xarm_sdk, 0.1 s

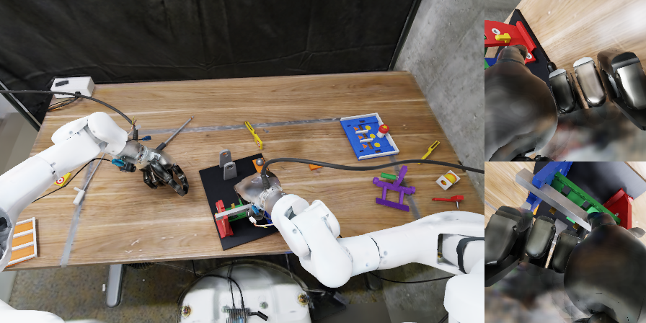R 373 -6 150, 4 8 -100, -99 -14 -5, 8, tips -13 -156 235, -14 -172 236, 3 -143 142, 23 -147 143, 40 -148 124. L 463 165 96, -76 -44 -48, 55 -4 -83, 36, tips -45 144 233, -44 189 232, -19 151 138, 1 153 133, 18 163 120. Camera 34 36 875, 55 -5 -83, -10 -100 0
right.set_servo_cartesian([373.1, -5.7, 150.1, -177.2, 4.2, -81.9])
right.set_gripper_position(76)
right.move_thumb(-13.4, -156.2, 234.7)
right.move_index(-14.2, -171.6, 235.7)
right.move_middle(2.8, -143.3, 141.7)
right.move_ring(22.9, -146.8, 142.9)
right.move_little(39.9, -148.3, 124.4)
left.set_servo_cartesian([462.8, 165.0, 95.5, -120.0, 16.0, 111.2])
left.set_gripper_position(321)
left.move_thumb(-44.7, 144.1, 232.7)
left.move_index(-44.4, 188.5, 232.5)
left.move_middle(-19.3, 150.6, 138.3)
left.move_ring(1.2, 152.5, 133.1)
left.move_little(17.9, 163.5, 120.4)

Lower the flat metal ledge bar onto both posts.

right.set_servo_cartesian([373.1, -6.9, 143.0, -177.3, 4.2, -82.1])
right.set_gripper_position(0)
right.move_thumb(-13.5, -156.0, 234.8)
right.move_index(-14.2, -171.7, 235.7)
right.move_middle(2.8, -143.4, 141.7)
left.set_servo_cartesian([462.7, 165.1, 95.4, -120.0, 16.1, 111.2])
left.set_gripper_position(337)
left.move_thumb(-44.6, 144.3, 232.7)
left.move_index(-44.3, 188.1, 232.4)
left.move_middle(-19.3, 150.6, 138.4)
